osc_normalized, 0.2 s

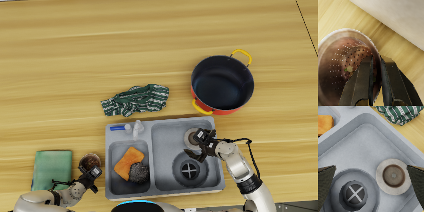R 275 -162 200, 45 54 -71, 77 -64 -1, 79. L 223 205 40, 59 -29 -75, -69 -67 -29, 6. Camera 30 -37 1081, 40 -1 -92, -5 -100 -1

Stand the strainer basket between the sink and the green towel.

[0.000, 0.000, 0.000, 0.000, 0.000, 0.000, -1.00, -0.015, 0.013, -0.017, 0.009, 0.006, -0.001, 0.52]
